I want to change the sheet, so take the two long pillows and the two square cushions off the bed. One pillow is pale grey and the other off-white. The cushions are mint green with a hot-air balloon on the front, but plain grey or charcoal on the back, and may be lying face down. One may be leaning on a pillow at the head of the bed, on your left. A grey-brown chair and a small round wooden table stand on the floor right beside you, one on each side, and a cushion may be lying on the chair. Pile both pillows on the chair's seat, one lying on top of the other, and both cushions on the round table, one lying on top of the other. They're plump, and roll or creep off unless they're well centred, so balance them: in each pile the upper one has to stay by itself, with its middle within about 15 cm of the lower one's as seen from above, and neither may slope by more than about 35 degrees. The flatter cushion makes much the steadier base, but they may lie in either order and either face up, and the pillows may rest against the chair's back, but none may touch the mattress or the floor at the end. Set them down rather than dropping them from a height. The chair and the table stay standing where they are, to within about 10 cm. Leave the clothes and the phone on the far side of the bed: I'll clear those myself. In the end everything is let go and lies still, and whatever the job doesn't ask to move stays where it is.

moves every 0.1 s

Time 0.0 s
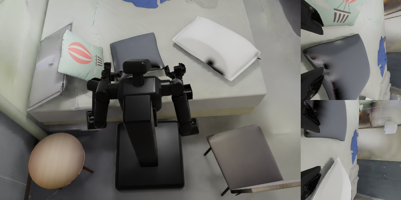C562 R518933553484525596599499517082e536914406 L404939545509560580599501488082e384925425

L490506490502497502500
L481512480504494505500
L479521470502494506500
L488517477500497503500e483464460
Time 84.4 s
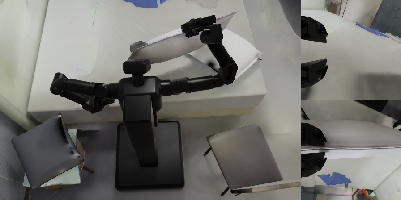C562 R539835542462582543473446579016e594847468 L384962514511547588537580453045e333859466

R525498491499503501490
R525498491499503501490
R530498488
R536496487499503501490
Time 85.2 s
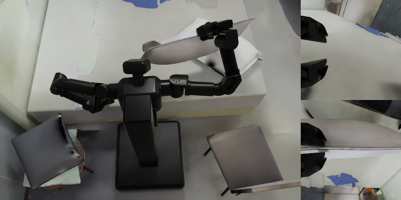C562 R561832533465581546478445581016e594846450 L384962514511547588537580453045e333859466

R525500491498503501490e495487473
R524500491498503501490e494487475
R529500487499503501490
R536499485499504502490
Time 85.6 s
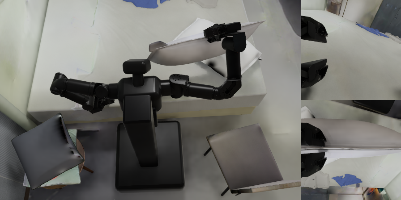C562 R572832528467582547481445582016e592842440 L384962514511547588537580453045e333859466

R524500490499502502490
R524499489499503502490e493488482
R528500486499503502490e490484479
R536500484498505501490
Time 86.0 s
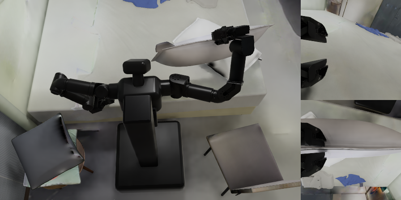C562 R583831522469582549485445582016e589838433 L384962514511547588537580453045e333859466

R525501490498504502490
R524501488499504502490
R528500485499504502490e488481486
R535500482499505501490e486476486
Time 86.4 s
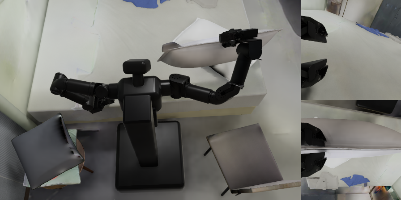C562 R593830516471582550489445583016e586833428 L384962514511547588537580453045e333859466

R525501489499504501490
R525502488499505502490
R528500484499505502490e489482496
R535500480499507501490e486475496
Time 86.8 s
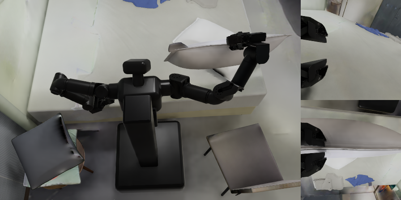C562 R604830510473582551493445584016e583827426 L384962514511547588537580453045e333859466

R526501487498506501490
R525502487498506502490
R527501484500506502490
R535501479499509501490
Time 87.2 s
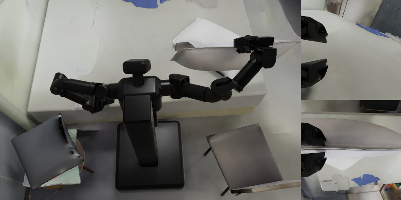C562 R614830504476582553500446584016e579821426 L384962514511547588537580453045e333859466

R526502485499507501490
R526503484498509500490
R529502481499510501490
R533500478499511500490
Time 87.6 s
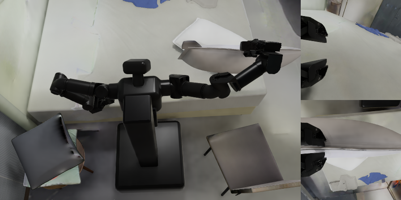C562 R624831498481582555509446584016e577816429 L384962514511547588537580453045e333859466

R526502483498509500490
R525503482498510500490
R529501480499512500490
R533501477500514500490
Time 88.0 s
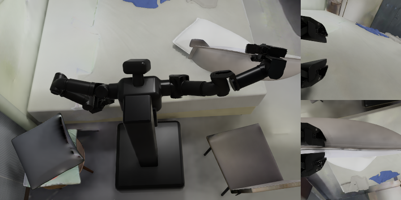C562 R634833491490583555521448583016e576814431 L384962514511547588537580453045e333859466

R532502477500517501490
R531503476500519500490
R522500481500514500490
R520501481500515500490
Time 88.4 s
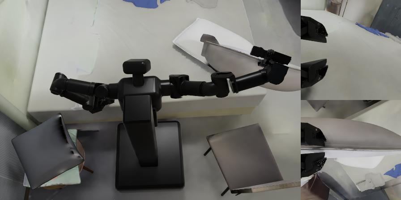C562 R645835483501583555539449577016e575814429 L384962514511547588537580453045e333859466

R523503480501518500490
R523505475500521500490
R520507476499521500490
R517507478499521500490
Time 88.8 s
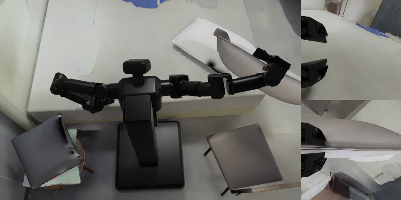C562 R654838475517583553558448563016e569809425 L384962514511547588537580453045e333859466

R515508479499521501490
R513508479499521501490
R511508479499521500490
R509508478499521500490
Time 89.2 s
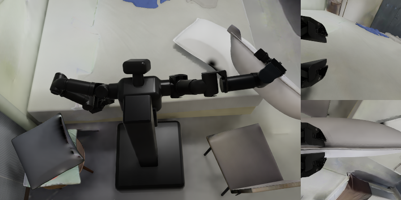C562 R659842468530583546574449544016e559801424 L384962514511547588537580453045e333859466

R508509478499521500490
R507509477499522501490
R506509478500522500490
R505509476500521500490
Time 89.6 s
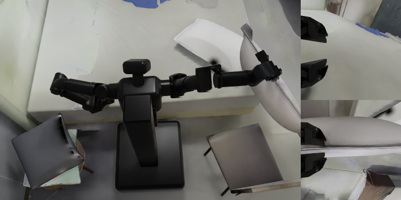C562 R661848461542583536584449520017e551795427 L384962514511547588537580453045e333859466

R503508474499521500490
R502509474499521500490
R501509474499521500490
R500509472499522500490
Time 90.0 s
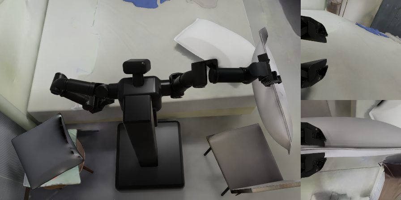C562 R662854452549584523587450495017e545791432 L384962514511547588537580453045e333859466

R499509471499522499490
R497509470499521499490
R496510468499521500490
R495511466499521500490
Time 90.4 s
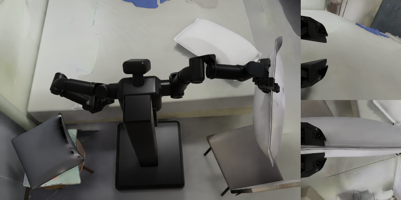C562 R660860442553585508582451470017e543788437 L384962514511547588537580453045e333859466

R495510465498521499490
R494509466498520499490
R494507469499518499490
R496505474499514499490
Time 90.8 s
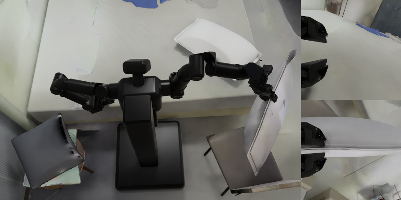C562 R658867431553585494572451451017e543787441 L384962514511547588537580453045e333859466

R497503478499511499490
R498501482499509499490
R499499484498507499490
R500498485498506499490
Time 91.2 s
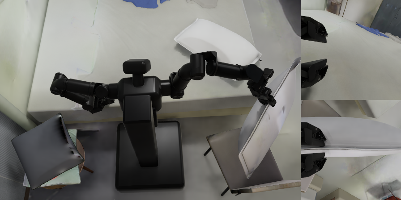C562 R656870426551585488567451444017e544788442 L384962514511547588537580453045e333859466

R500497486499506498490
R500496487499505498490
R500496488499505499490e500498511
R500496488499505499490e501498512
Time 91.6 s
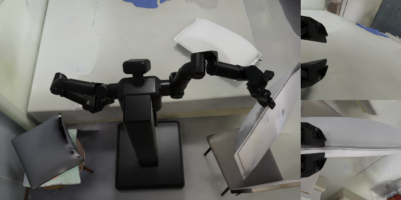C562 R655872424550585486564452440017e545788443 L384962514511547588537580453045e333859466

R501495488498504499490
R502492490499503498490
R502492493499502498490
R502491493
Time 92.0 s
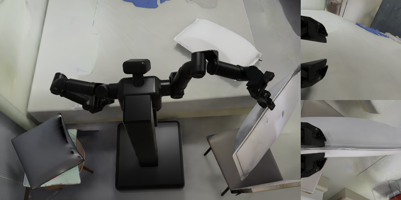C562 R655873423550585484563452439017e545788444 L384962514511547588537580453045e333859466

R502491494
R502490494
R503490494
R503492495
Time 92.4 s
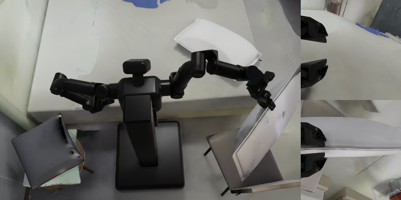C562 R655871422551584483562451439017e545787445 L384962514511547588537580453045e333859466

R502495498
R501498499
hold
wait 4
R497507487500507500490
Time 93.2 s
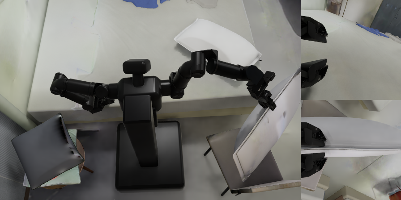C562 R656871421551584482560450438017e545788445 L384962514511547588537580453045e333859466

R493514474500513501490
R492515473499512502490
R493516473499512501490
R495516471499513500490
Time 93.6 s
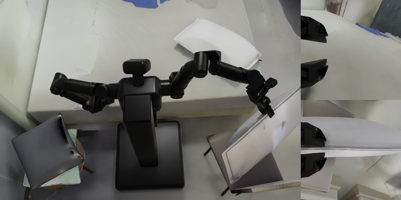C562 R653876411547584474548450428017e549789445 L384962514511547588537580453045e333859466

R493516471499512501490
R493517471499511502490
R494519470499511502490
R494518471499511502490
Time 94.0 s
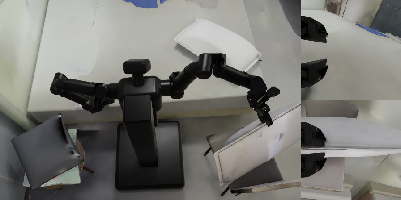C562 R651883399541585465537450422017e555792444 L384962514511547588537580453045e333859466

R494519471499511502490
R496521471500510501490
R495520472500509501490
R495522472500508502490e517512495
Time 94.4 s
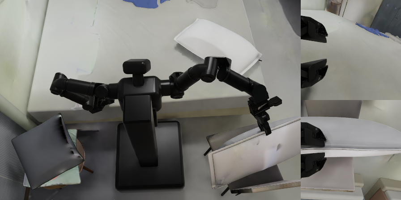C562 R650890388535585460527450417017e561796442 L384962514511547588537580453045e333859466

R496525473499507502490e519514494
R497524475499506502490
R497525476500506501490
R499528476500505501490
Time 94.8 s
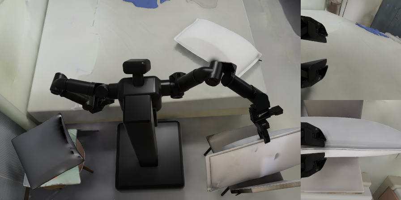C562 R650900379530585457520450416017e567801439 L384962514511547588537580453045e333859466

R498527479500504502490
R495524500497503500490
R493523519493501499490
R491525531492499500490
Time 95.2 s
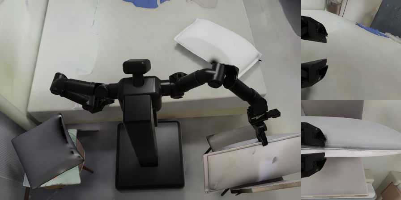C562 R649908380530582450516445418017e570804439 L384962514511547588537580453045e333859466

R491520522495499501490
R491519521495499500490
R491522525493500499490
R489527532493499501490
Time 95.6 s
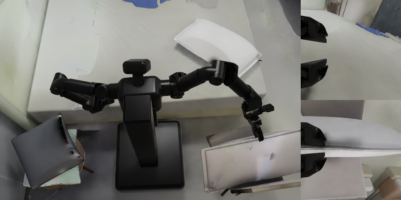C562 R647915389532575443514437424017e572805443 L384962514511547588537580453045e333859466

R490522523495499502490
R489523522495499501490
R488527525493500501490
R485531530493500502490
